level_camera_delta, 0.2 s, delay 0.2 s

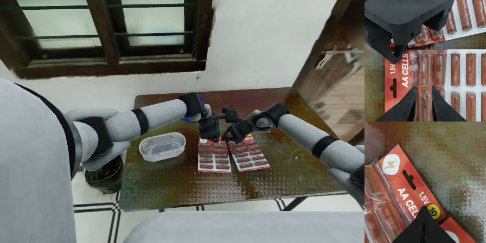R 176 597 482, -61 78 14, 57 30 77, 0. L 130 552 442, 45 89 -3, -5 -1 -100, 17. Base. Camera 612, 0 72 70, 100 0 0

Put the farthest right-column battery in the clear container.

R500503499499500500500 L500503500500500500501 B500500500
